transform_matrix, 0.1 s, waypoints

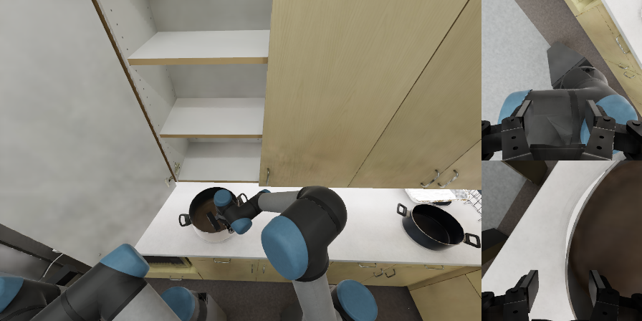R 363 144 170, 0 0 -100, 85 53 0, 48. L -17 435 517, 4 -11 -99, 75 -65 10, 50. Camera -83 62 1161, 68 0 -73, -3 -100 -2
right matrix: -0.534 0.845 0.001 0.363 0.845 0.534 0.001 0.144 0.000 0.002 -1.000 0.170; gripper: 0.048
left matrix: 0.656 0.754 0.044 -0.017 0.753 -0.649 -0.109 0.435 -0.054 0.105 -0.993 0.517; gripper: 0.050

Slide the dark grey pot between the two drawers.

right matrix: -0.532 0.847 -0.002 0.363 0.847 0.532 0.010 0.144 0.010 0.003 -1.000 0.156
left matrix: 0.661 0.748 0.048 -0.016 0.748 -0.654 -0.108 0.435 -0.050 0.108 -0.993 0.517
